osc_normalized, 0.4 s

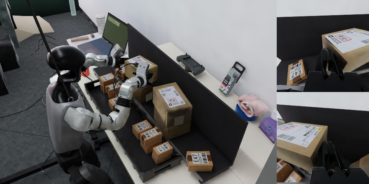R 429 47 229, 86 47 -19, 48 -88 1, 0. L 392 205 228, 96 -18 -20, -18 -98 -1, 0. Camera -117 -874 994, 35 69 -64, 89 -46 -1

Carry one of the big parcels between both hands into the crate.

[-0.310, -0.083, 0.085, 0.008, 0.001, 0.293, 1.00, -0.311, -0.072, 0.083, -0.001, -0.002, -0.319, 1.00]
